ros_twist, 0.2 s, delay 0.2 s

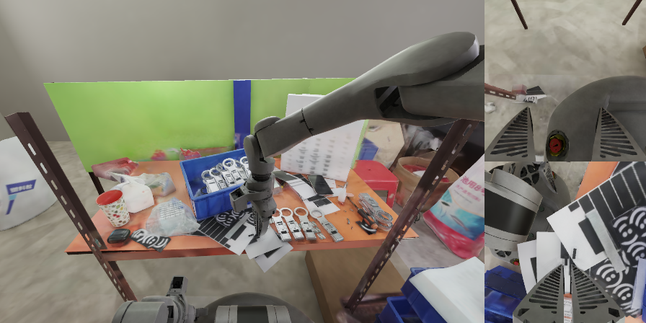R 350 -33 31, 2 -3 -100, 91 40 1, 11. L 215 224 -228, 41 0 -91, 0 -100 0, 119. Base. Camera -121 24 588, 86 1 -50, 0 -100 -1

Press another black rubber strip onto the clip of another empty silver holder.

right_twist: {linear: {x: 0.005, y: 0.000, z: -0.018}, angular: {x: -0.06, y: -0.04, z: -0.02}}
right_gripper: {position: 0.013}
left_twist: {linear: {x: 0.000, y: 0.000, z: 0.000}, angular: {x: 0.00, y: 0.00, z: 0.00}}
left_gripper: {position: 0.119}
cmd_vel: {linear: {x: 0.000, y: 0.000}, angular: {z: 0.00}}
